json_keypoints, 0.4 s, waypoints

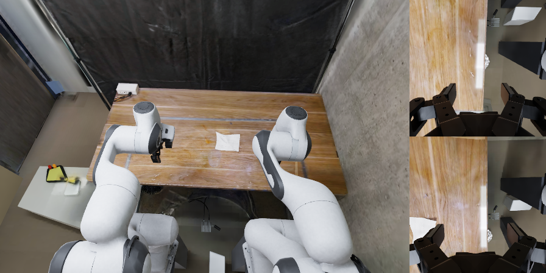R 332 -257 324, 3 1 -100, -100 3 -3, 85. L 333 248 309, -1 1 -100, -100 -2 1, 63. Camera -157 7 1246, 53 3 -85, 5 -100 -1
{"right": {"points": [328.8, -258.6, 443.6, 384.8, -258.4, 325.2, 280.0, -255.2, 322.1]}, "left": {"points": [334.6, 246.1, 429.2, 291.6, 247.1, 309.8, 374.2, 248.7, 308.6]}}

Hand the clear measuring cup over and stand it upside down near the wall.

{"left": {"points": [388.4, 108.3, 350.0, 354.9, 107.8, 230.5, 418.6, 108.9, 229.6]}}
